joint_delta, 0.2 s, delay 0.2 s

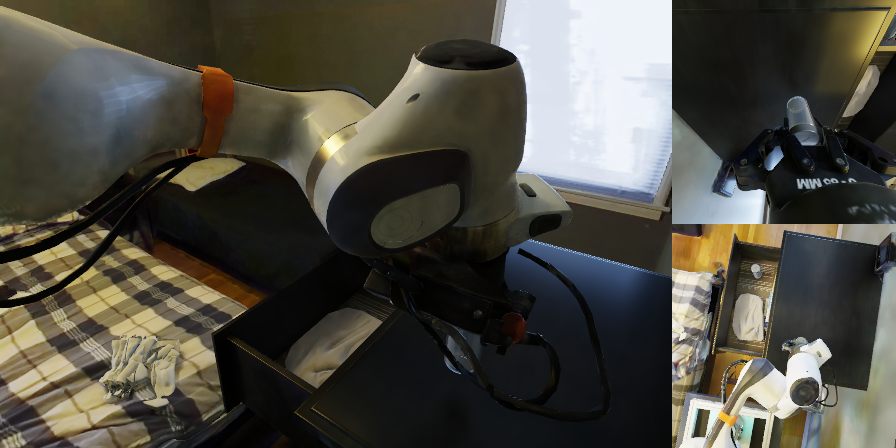R joints 7 -11 -37 -116 4 126 -33, 517 -289 101, 34 -1 -94, 1 100 0, 45. Camera 108 -400 438, 71 55 -44, 61 -79 -1

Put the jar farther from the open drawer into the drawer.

R521530534552505478553459
